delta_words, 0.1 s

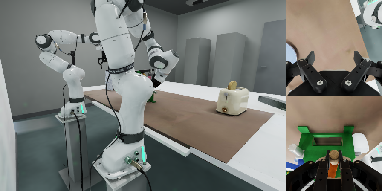R 45 197 1090, -41 74 52, -79 -1 -61, 20. L -348 56 1412, -1 100 0, -97 0 -24, 87. Camera 327, 0 22 98, 100 0 0

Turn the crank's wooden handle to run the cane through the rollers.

R right 34 down 1 away 28 tipaway 0 close 20 L right 0 open 1
